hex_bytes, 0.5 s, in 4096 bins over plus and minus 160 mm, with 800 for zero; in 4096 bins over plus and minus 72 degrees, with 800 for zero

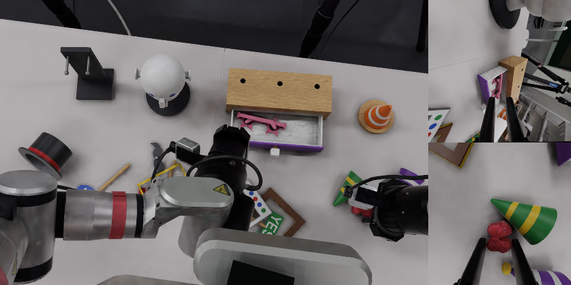R 335 919 85, -29 95 10, 30 -1 95, 40. L 46 842 215, 24 69 69, 6 -71 70, 15. Camera 934, 0 97 24, 100 0 0

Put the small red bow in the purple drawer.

9B27566377D18338A9FFF800800800800800800D20
